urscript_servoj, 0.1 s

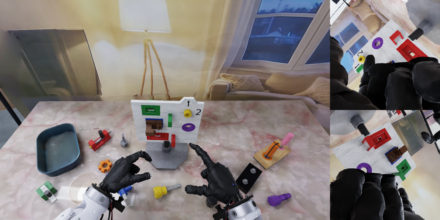R joints -121 -63 78 -112 -42 -15 -20, 346 -90 197, 19 97 -12, -98 18 -7, 96, tips -63 -92 178, -64 -214 185, -18 -134 104, -4 -136 98, 14 -135 95. L joints 109 -65 -71 -103 29 -21 13, 364 41 184, 4 -98 19, 100 3 -5, 40, tips 2 129 197, 5 180 186, 1 131 108, 14 131 99, 30 132 94. Camera 91 -13 720, 71 0 -71, 1 -100 0
servoj([-2.1123, -1.1057, 1.3658, -1.9601, -0.7374, -0.2690, -0.3516]) # right
rq_move(0) # right
set_thumb([-0.063, -0.092, 0.178]) # right
set_index([-0.064, -0.214, 0.185]) # right
set_middle([-0.018, -0.134, 0.104]) # right
set_ring([-0.004, -0.136, 0.098]) # right
set_little([0.014, -0.135, 0.095]) # right
servoj([1.9059, -1.1400, -1.2400, -1.7950, 0.5122, -0.3620, 0.2200]) # left
rq_move(145) # left
set_thumb([0.002, 0.129, 0.197]) # left
set_index([0.005, 0.180, 0.186]) # left
set_middle([0.001, 0.131, 0.108]) # left
set_ring([0.014, 0.131, 0.099]) # left
set_little([0.030, 0.132, 0.094]) # left

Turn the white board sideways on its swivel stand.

servoj([-2.1331, -1.1017, 1.3689, -1.9692, -0.7428, -0.2726, -0.3598]) # right
servoj([1.9578, -1.1141, -1.2967, -1.9018, 0.4815, -0.2194, 0.1858]) # left
rq_move(225) # left
set_thumb([0.016, 0.146, 0.189]) # left
set_index([0.015, 0.165, 0.178]) # left
